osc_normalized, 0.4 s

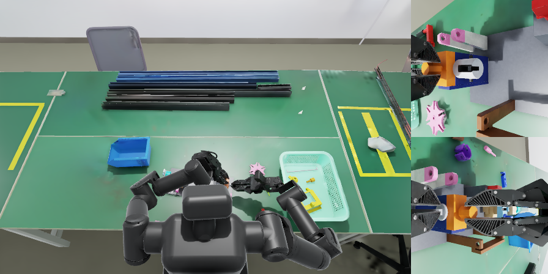R 347 -153 105, 14 86 -50, 99 -16 0, 10. L 355 -106 150, -9 -51 -85, 99 -17 0, 20. Camera -161 -12 1384, 54 1 -84, 1 -100 -1

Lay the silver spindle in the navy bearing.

[0.000, 0.000, -0.002, 0.000, 0.000, 0.000, 0.46, -0.014, -0.004, -0.002, -0.001, 0.017, -0.009, 0.28]
